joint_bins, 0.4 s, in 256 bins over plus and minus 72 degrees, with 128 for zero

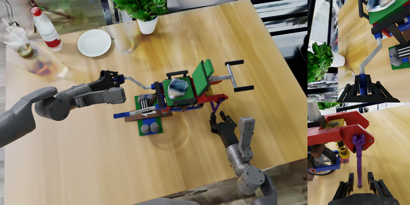R joints -12 22 -17 -91 25 -1 2, 479 -177 62, 92 30 -26, 27 -95 -13, 29. L joints -79 67 108 -104 -25 4 -2, 523 174 189, 68 -55 -49, -67 -21 -71, 14. Camera 123 25 878, 43 4 -90, 10 -100 0

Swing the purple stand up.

133 126 127 133 128 128 129 105 128 128 128 128 128 128 128 0
